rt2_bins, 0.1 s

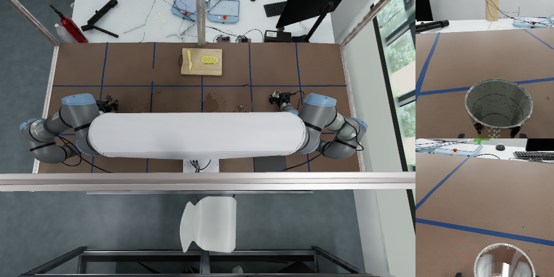R 507 -587 24, 79 12 -60, 16 -99 0, 78. L 460 681 44, 83 -17 -53, -19 -98 1, 61. Camera -199 -24 1596, 22 -1 -97, -1 -100 1

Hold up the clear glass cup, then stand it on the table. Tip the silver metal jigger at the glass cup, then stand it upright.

0 128 128 128 128 128 128 39 128 128 128 128 128 128 92
